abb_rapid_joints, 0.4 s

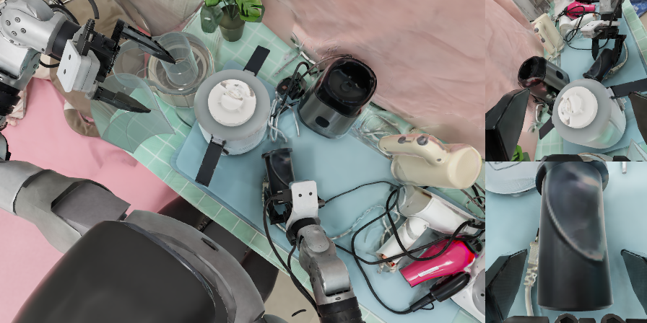R joints -13 -48 41 -22 48 32 -3, 217 -51 38, 45 60 -66, 71 -69 -14, 76. L joints 32 84 48 -5 -61 -27 -84, 188 192 301, 24 -87 -43, -83 4 -55, 79. Camera 100 -26 765, 15 11 -98, 59 -81 0
T_ROB_R: MoveAbsJ [-13.5,-48.0,41.4,-22.3,48.5,32.5,-2.9], vmax, fine, tool0;
T_ROB_R: g_MoveTo 76.3;
T_ROB_L: MoveAbsJ [32.0,84.3,48.0,-5.3,-61.1,-26.8,-84.5], vmax, fine, tool0;
T_ROB_L: g_MoveTo 79.0;

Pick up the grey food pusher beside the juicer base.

T_ROB_R: MoveAbsJ [-14.6,-44.5,43.5,-17.6,45.2,30.2,-2.1], vmax, fine, tool0;
T_ROB_R: g_MoveTo 72.8;
T_ROB_L: g_MoveTo 80.0;
